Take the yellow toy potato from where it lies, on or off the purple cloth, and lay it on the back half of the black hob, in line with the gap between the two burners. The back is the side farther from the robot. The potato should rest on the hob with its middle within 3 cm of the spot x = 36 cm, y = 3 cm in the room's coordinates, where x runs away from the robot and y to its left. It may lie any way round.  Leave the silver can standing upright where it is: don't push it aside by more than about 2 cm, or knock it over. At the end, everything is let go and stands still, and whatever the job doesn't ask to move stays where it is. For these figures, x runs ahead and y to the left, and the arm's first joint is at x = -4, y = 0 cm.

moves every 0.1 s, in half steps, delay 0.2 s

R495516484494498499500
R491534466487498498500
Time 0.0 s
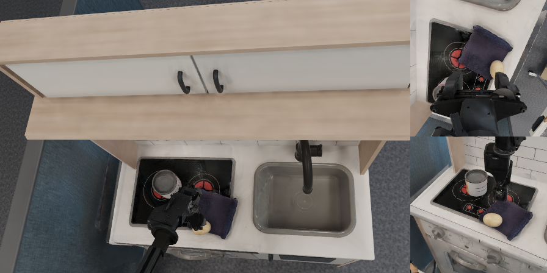C566 R450712291497599514518514403056

R490536464487498498500
R494522478492498498500
R494522483492498498500
R497526483489498497500
R497526483490498499500
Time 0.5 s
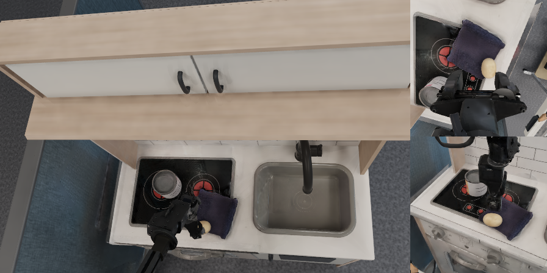C566 R448716286498600509518509402056

R496522486492498498500
R498522485492498498500
R496522486493496500500
R496522486492498498500
R496520486492498498500
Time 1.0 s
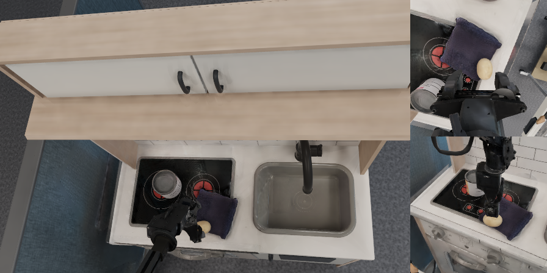C566 R447719284499600506519506402056

R497516488493498500500
R499510491
R500510493
R500508493
R500508493
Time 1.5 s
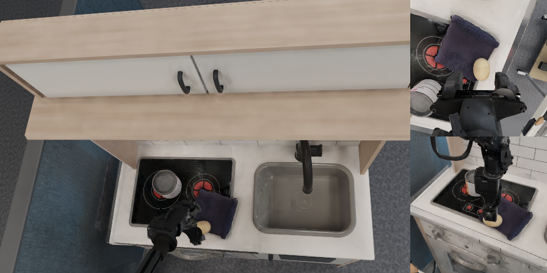C566 R447722283499600504519504402056

R500506496
R500504496
hold
hold
hold
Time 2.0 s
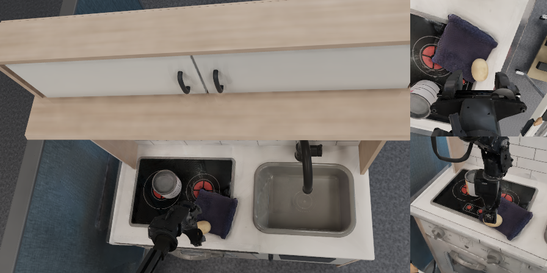C566 R447723283499600503519503402056

R498514501
R498526501
R500530500
R499526498
R499520498
R500510500
R500510500
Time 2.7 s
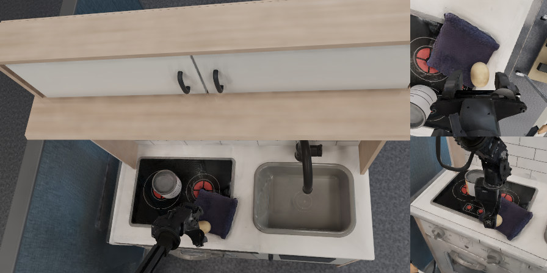C566 R447728283500600502520502402056

R498512501
R500516500
R500516500
R498510501
hold
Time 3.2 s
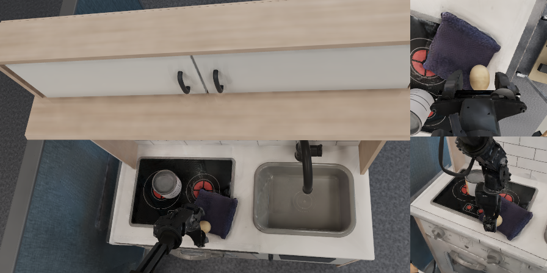C566 R447731283500600502519502402056

hold
hold
hold
R500500500500500500460
R500500500500500500460
R500500500500500500460
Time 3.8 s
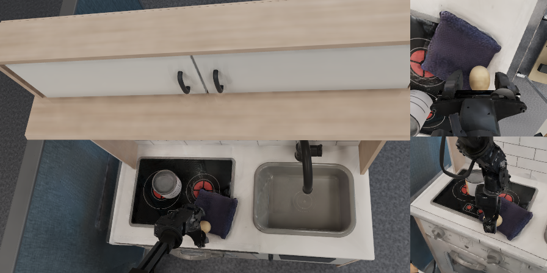C566 R447732283500600502520502402049

R500500500500500500470
R500498500500500500470
R500500500500500500470
R501480502
R499462503
R498452520500498500490
R499446536503496501490
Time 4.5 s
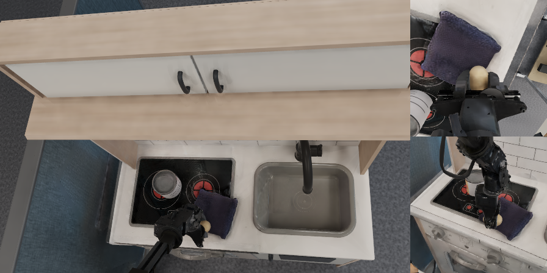C566 R447731282500600501520501402030

R500464526
R500482512
R499492503
R501492502
R501492502
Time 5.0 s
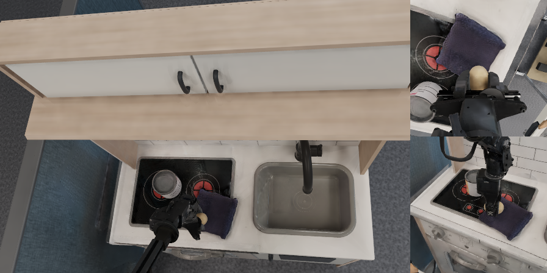C566 R446725286499600501521501402030

R501492502
R501494502
R501496502
hold
hold
hold
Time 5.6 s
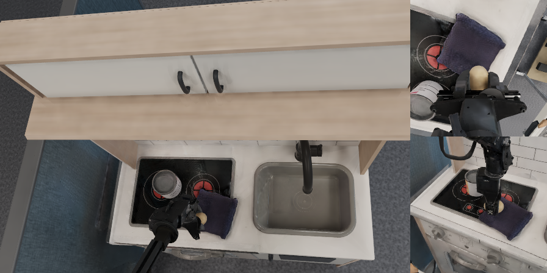C566 R446724286499600501522501402030

hold
R497496530500498500490
R494494558
R492496566502496499490
R486510561
R484510566497496499490
R486512561
R479518558
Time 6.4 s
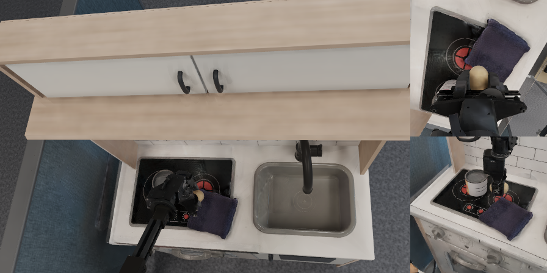C566 R445720301499600504524505403030

R476524560496496500490
R474526553496494500490
R478534540
R482538528
R485538521
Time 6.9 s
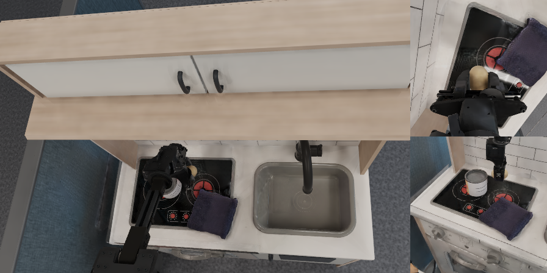C566 R440723316499600504527504404030

R487532517497498499490
R489526516
R490522511
R494518506
R497520502
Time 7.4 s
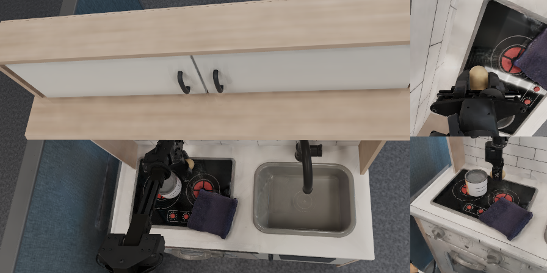C566 R437728322499600504528504404030

R497522499
R496522500
R497522502
R498518501
R498512501
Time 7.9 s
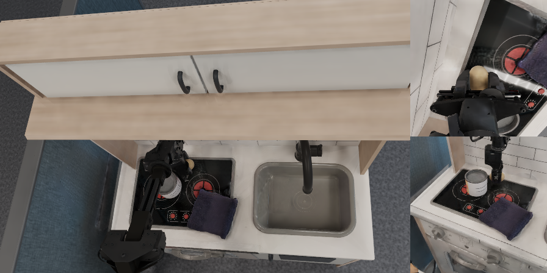C566 R436731322499600502529502404030

R499510498
R499510498
R498510501
R500506500
R499504498
hold
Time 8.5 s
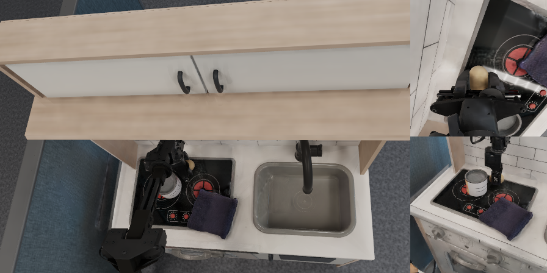C566 R436733322499600501528501404030

hold
hold
hold
R500500500500500500527
R500500500500500500527
R500500500500500500522
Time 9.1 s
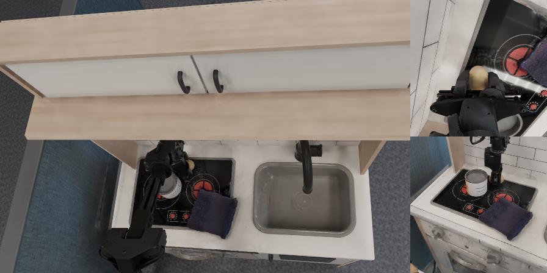C566 R436733322499600501528502404032

R500500500500500500505
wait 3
R500470500
R500440500
R499414479
R499394463
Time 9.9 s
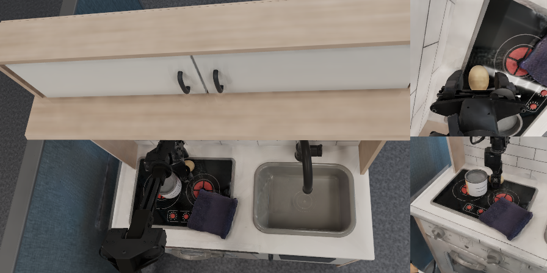C566 R436732322499600500528501404055

R499428472
R499472491
R500494496
R500500496
R500500496
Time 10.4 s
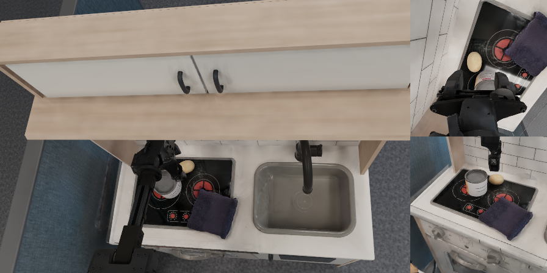C566 R436715319499600505528505404055

R501500494
hold
hold
hold
hold
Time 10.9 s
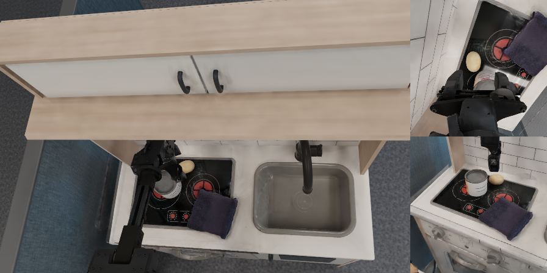C566 R436716318499600504528504404055

hold
hold
hold
hold
hold
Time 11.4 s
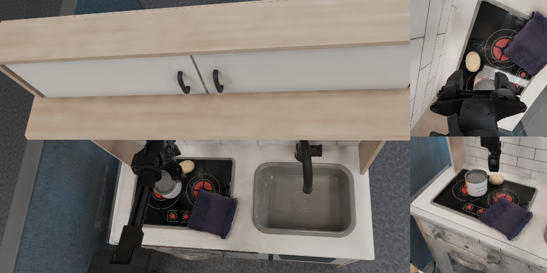C566 R436716318499600504528504404055

hold
hold
hold
hold
hold
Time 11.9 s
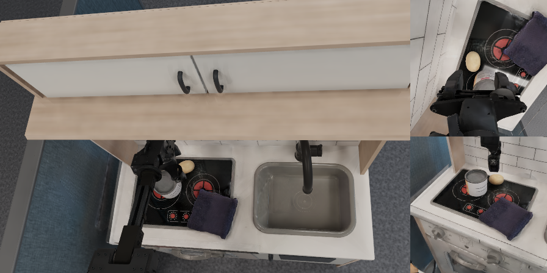C566 R436716318499600504528504404055

done
